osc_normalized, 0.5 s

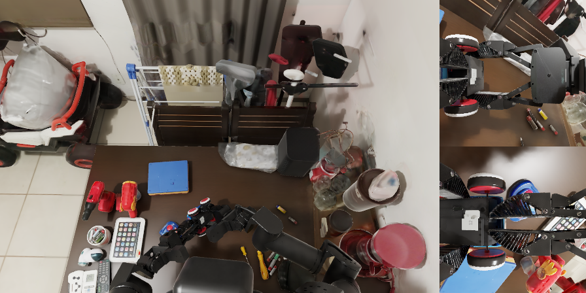R 344 70 136, 19 67 -72, 74 38 55, 59. L 304 104 172, 66 -56 -50, -74 -38 -55, 13. Camera 72 -22 1327, 45 2 -89, 2 -100 -2

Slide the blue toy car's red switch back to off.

[-0.002, 0.003, -0.002, 0.000, 0.000, 0.000, 0.66, -0.040, 0.030, 0.052, 0.003, -0.002, 0.003, 0.75]
